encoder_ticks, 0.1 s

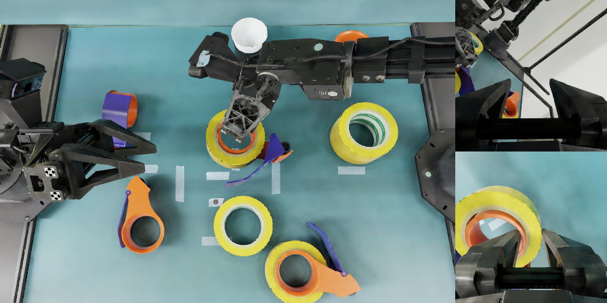R joints -14 20 3 0 58 18, 106 -18 98, 4 15 -99, 86 -50 -4, 26. L joints -13 -36 63 -25 -29 -28, -32 126 297, 0 -100 -1, -64 0 77, 50. Camera -135 -4 679, 28 4 -96, 1 -100 -4
1885,2273,2079,2044,2713,2249,26,1895,1634,2764,1760,1721,1730,50

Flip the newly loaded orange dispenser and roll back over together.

1901,2162,2182,2023,2569,2295,0,1895,1634,2764,1760,1721,1730,50
